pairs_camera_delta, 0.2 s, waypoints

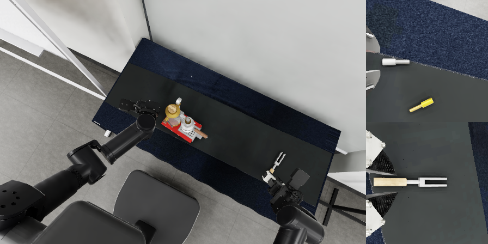R 449 273 1080, 25 -8 96, 79 59 -16, 33. L -194 -19 1157, -18 18 97, 21 -95 22, 27. Camera 1174, -1 -25 -97

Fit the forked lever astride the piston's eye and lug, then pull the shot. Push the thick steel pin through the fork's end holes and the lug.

R: position x=+2 y=-4 z=+12 rotation rx=-0.5 ry=-0.4 rz=+0.1 grip=+1 | L: position x=-1 y=+2 z=+12 grip=-1
